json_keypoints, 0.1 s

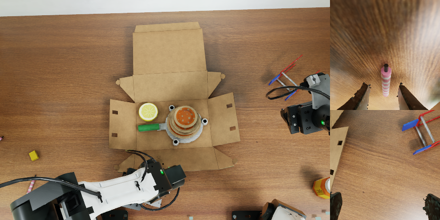R 275 -312 197, 51 16 -84, 26 -97 -3, 82. L 98 164 21, 10 48 -87, -98 22 0, 31. Camera 17 12 867, 36 3 -93, 0 -100 -3
{"right": {"points": [214.0, -331.0, 298.3, 262.3, -262.6, 198.4, 288.4, -360.7, 195.5]}, "left": {"points": [85.4, 106.5, 125.4, 72.9, 169.3, 20.7, 122.8, 158.0, 20.4]}}

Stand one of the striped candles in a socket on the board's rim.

{"right": {"points": [213.2, -330.7, 305.5, 263.6, -262.6, 206.5, 290.6, -360.6, 205.0]}, "left": {"points": [86.4, 106.5, 118.2, 73.7, 170.2, 14.3, 122.3, 159.4, 13.7]}}
